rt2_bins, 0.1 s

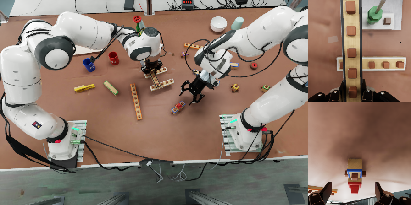R 159 -191 64, -43 56 -70, -80 -61 0, 80. L 361 0 65, 0 0 -100, 33 -95 0, 32. Camera -257 11 1030, 39 -1 -92, -5 -100 -1

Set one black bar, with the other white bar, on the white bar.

0 128 128 128 128 128 128 28 128 128 128 128 128 128 255
